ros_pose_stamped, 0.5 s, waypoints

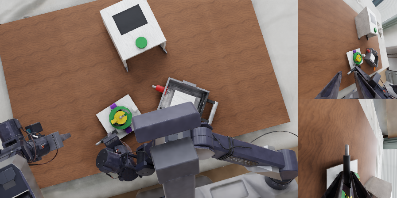R 231 143 86, 67 19 -72, 69 21 69, 12. L 265 274 189, 18 -60 -78, -2 -80 60, 26. Camera 136 39 1342, 15 -4 -99, -28 -96 0
right_pose: {position: {x: 0.2314, y: 0.1430, z: 0.0864}, orientation: {x: 0.553, y: 0.745, z: 0.298, w: 0.227}}
right_gripper: {position: 0.0125}
left_pose: {position: {x: 0.2649, y: 0.2735, z: 0.1891}, orientation: {x: 0.943, y: 0.018, z: 0.090, w: 0.319}}
left_gripper: {position: 0.0261}

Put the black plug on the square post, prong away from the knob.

right_pose: {position: {x: 0.2328, y: 0.1421, z: 0.0843}, orientation: {x: 0.555, y: 0.743, z: 0.298, w: 0.227}}
right_gripper: {position: 0.0000}
left_pose: {position: {x: 0.2650, y: 0.2740, z: 0.1879}, orientation: {x: 0.943, y: 0.020, z: 0.089, w: 0.320}}
left_gripper: {position: 0.0264}
